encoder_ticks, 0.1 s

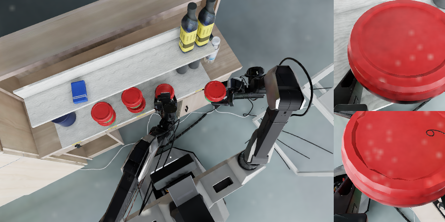R joints -31 109 -38 5 70 -81, 301 -337 224, 51 77 -39, 83 -55 -1, 75. L joints -55 162 -109 -34 32 -7, 435 -156 122, 85 -36 -39, -39 -92 -1, 77. Camera 99 14 1117, 25 -14 -96, -48 -88 0
1692,3286,1615,2102,2849,1122,75,1419,3895,805,1660,2415,1969,77

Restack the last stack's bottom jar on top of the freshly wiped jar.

1791,3311,1731,1753,2814,1339,58,1376,3788,1019,1551,2456,1953,58
